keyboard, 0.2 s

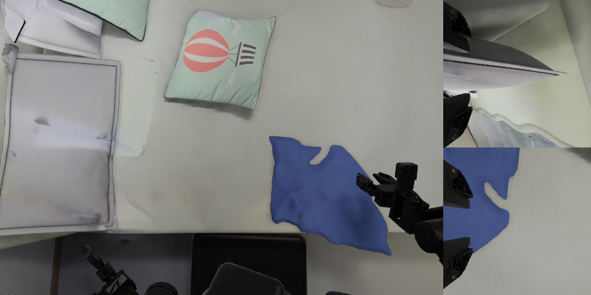R 414 1123 73, -13 86 50, 99 12 4, 40. L -663 1256 -195, -64 -20 74, 38 -92 9, 57. Camera 1337, -8 98 16, 100 8 0

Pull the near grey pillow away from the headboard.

L> a14 f1 w6
